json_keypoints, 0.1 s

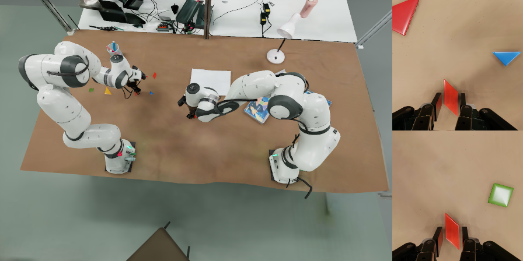R 272 58 19, 0 -1 -100, 81 -59 0, 30. L 436 493 18, 0 0 -100, -63 -78 0, 31. Camera -209 18 1172, 31 2 -95, 6 -100 0
{"right": {"points": [272.4, 59.0, 139.1, 251.7, 73.2, 19.1, 292.3, 43.4, 19.2]}, "left": {"points": [436.5, 492.8, 138.4, 420.3, 473.2, 18.4, 452.0, 512.6, 18.3]}}

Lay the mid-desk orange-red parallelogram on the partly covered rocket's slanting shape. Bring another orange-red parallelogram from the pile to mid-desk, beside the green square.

{"right": {"points": [272.7, 59.2, 134.2, 252.2, 73.9, 14.1, 293.3, 43.6, 14.2]}, "left": {"points": [436.8, 491.6, 134.2, 420.9, 472.2, 14.2, 452.5, 511.6, 14.2]}}
